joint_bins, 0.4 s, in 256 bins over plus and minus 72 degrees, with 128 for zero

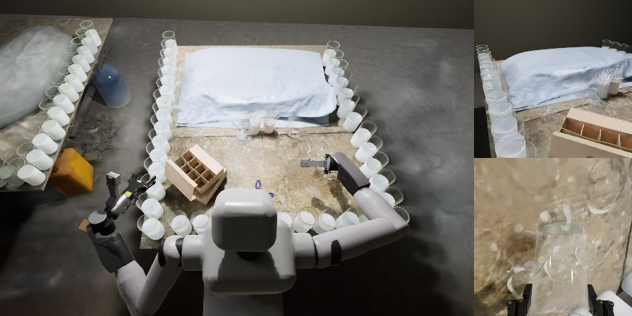R joints 51 70 -69 -89 -11 28 45, 508 -446 101, 48 -19 -86, 86 -10 50, 64. L joints 32 27 -56 -116 -30 32 -60, 355 428 283, 88 -37 -31, -37 -93 5, 70. Camera -142 34 1265, 51 -1 -86, -1 -100 0

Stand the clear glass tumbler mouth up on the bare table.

134 124 115 119 91 122 135 165 128 128 128 128 128 128 128 255
